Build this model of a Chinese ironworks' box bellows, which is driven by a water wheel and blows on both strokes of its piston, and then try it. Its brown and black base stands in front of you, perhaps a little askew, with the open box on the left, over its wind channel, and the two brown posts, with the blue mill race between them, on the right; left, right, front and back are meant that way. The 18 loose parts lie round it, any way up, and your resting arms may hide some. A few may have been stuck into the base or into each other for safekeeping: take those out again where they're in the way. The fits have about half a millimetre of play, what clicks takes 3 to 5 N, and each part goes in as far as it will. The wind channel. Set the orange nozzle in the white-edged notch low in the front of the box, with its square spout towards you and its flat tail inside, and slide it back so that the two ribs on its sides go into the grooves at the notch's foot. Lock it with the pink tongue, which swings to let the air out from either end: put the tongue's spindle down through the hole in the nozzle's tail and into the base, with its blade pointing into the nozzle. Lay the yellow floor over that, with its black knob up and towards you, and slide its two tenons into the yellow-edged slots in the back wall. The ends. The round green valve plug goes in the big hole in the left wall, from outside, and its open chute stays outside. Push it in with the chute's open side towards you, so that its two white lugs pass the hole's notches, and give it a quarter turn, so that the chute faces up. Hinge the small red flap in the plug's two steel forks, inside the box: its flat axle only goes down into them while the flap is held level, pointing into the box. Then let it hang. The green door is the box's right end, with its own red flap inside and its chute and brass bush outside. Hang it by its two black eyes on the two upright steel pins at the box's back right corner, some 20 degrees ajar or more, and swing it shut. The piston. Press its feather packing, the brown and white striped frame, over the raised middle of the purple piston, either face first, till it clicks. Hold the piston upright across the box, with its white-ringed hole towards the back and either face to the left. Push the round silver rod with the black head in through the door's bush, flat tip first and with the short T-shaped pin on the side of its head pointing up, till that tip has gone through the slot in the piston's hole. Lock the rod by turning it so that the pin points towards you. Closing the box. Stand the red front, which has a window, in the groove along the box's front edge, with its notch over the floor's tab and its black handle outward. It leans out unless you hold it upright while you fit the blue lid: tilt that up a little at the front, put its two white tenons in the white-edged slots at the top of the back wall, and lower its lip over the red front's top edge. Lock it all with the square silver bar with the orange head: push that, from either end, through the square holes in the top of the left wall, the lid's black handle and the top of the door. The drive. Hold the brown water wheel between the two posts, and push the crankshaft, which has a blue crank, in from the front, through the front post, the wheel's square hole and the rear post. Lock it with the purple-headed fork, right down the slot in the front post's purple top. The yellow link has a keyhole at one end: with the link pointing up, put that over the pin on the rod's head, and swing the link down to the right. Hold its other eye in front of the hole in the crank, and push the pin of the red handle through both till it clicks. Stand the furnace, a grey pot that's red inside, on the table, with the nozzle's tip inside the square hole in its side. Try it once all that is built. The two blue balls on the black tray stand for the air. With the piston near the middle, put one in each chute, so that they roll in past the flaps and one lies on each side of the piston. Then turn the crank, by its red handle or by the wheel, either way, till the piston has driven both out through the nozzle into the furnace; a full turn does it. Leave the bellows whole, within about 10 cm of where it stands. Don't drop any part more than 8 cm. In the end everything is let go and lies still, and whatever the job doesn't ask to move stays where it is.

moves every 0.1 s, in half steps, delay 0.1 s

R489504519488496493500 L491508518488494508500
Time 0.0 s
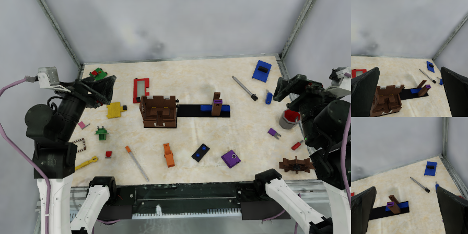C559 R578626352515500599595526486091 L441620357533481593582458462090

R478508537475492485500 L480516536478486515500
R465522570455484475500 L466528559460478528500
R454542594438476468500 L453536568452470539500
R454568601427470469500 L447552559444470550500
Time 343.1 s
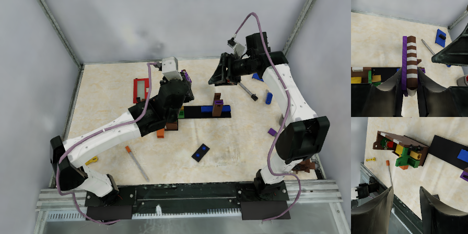C559 R531675393430559540571564530039 L503658382525529593594471484016

R606602593541492469500 L460636577429542573490
R611602586540492467500 L436640560421542561490
R616604579539492465500 L422640545414542551490
R618604569536492465500 L421626516419538535490
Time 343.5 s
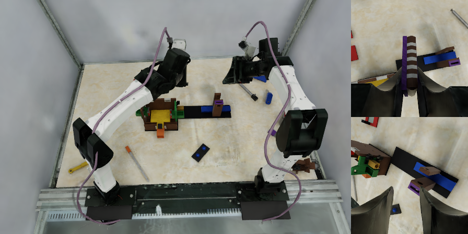C559 R549690405439561550579547540039 L496673400524562575597492476016

R622604563535492463500 L428608495427534524490
R623606556533492462500 L454576469447526515490
R626608552533492462500 L480542463464520509490
R622610545530490461500 L494522465479512503490
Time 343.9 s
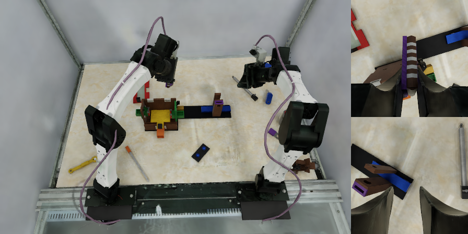C559 R572707412450564559586524546039 L487684403524582552594493467016

R620612541527490460500 L497514475486508503490
R595610545524490464500 L497516484490504503490
R573606549520490468500 L496514487491502504490
R531588554515492477500 L497512490495502503490
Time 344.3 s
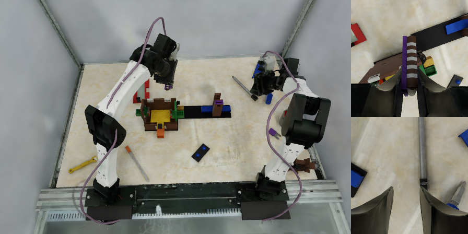C559 R586722416458565564587508549039 L487685401525583549593492465016

R503570556511494486500 L497510495
R491546545507496492500 L497508499
R486530536505496496500 L497508499
R484516526 L499508498
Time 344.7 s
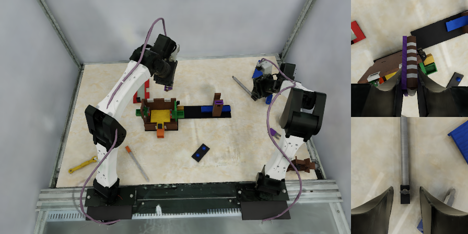C559 R588731421462565565587501550039 L486685400525584548593492465016

R488508521 L499508498
R491504518 L500506500
R491506518
R490506516
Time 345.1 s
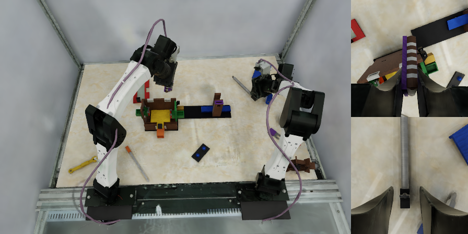C559 R588731421462565565586501550039 L486686400525585547593492465016

R490506516 L501496502
R491506513 L502496504
R493502508 L502496504
R497500504 L502494504
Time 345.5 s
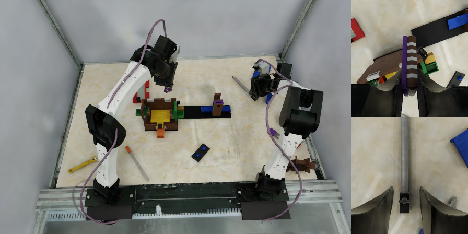C559 R586732423461565565586500551039 L486686400525585547593492465016

L502494504
L499496503
L499496503
L499496503
hold
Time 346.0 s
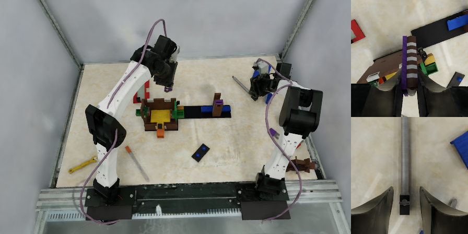C559 R586732423461565565586500551039 L486686400525585547593492465016

hold
hold
R493508508503500501488
R487516515503500501488
R486518513503500501492
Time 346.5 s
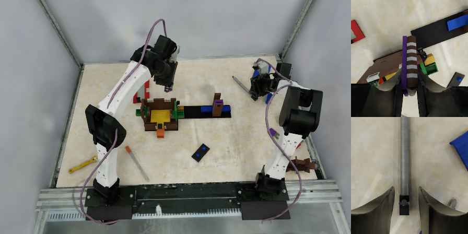C559 R586732424461564566586499552028 L486686400525585547593492465016

R482522513
R485518514
R487516515
R492514511
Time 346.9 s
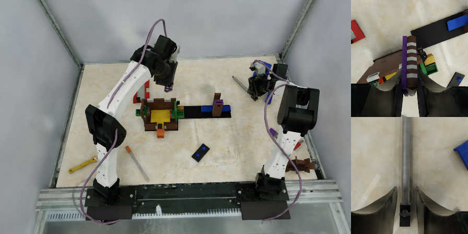C559 R584735426460564566585498553028 L486686400525585547593492465016

R493510512
R493510512
R495508512
R493510508
